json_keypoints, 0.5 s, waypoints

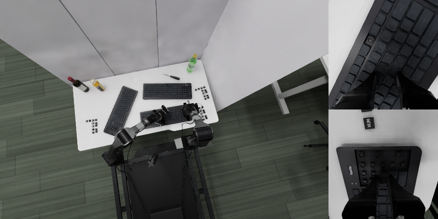R 230 -314 45, 3 0 -100, -100 2 -3, 15. L 240 -108 26, 8 -14 -99, -87 -50 0, 33. Camera 49 -102 1230, 20 -4 -98, -19 -98 0
{"right": {"points": [226.1, -313.5, 164.5, 247.2, -314.2, 45.1, 212.6, -313.6, 44.0]}, "left": {"points": [230.5, -91.2, 144.6, 217.7, -120.7, 26.0, 263.2, -94.5, 26.2]}}

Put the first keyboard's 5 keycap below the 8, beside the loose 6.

{"right": {"points": [210.8, -382.1, 169.6, 229.1, -384.7, 50.0, 198.0, -386.2, 49.4]}, "left": {"points": [228.8, -90.2, 133.1, 214.9, -116.9, 14.1, 259.2, -91.3, 14.2]}}
